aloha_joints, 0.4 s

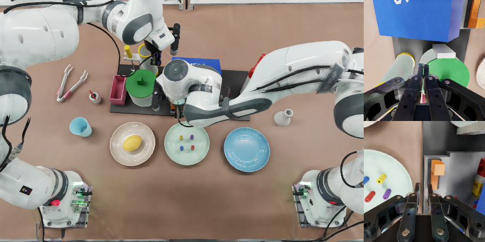R joints 38 28 27 -105 -25 131 -7, 313 43 118, 9 -2 -100, 99 -6 9, 14. L joints -25 19 -17 -105 5 123 52, 485 135 195, -3 0 -100, -100 8 3, 0. Camera -81 26 1034, 34 1 -94, 0 -100 -1
[-0.436, 0.328, -0.290, -1.830, 0.087, 2.144, 0.909, 0.00, 0.661, 0.493, 0.463, -1.838, -0.428, 2.289, -0.118, 0.16]

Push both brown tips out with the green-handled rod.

[-0.443, 0.335, -0.284, -1.811, 0.107, 2.151, 0.899, 0.00, 0.486, 0.259, 0.529, -2.068, -0.250, 2.316, -0.291, 0.65]
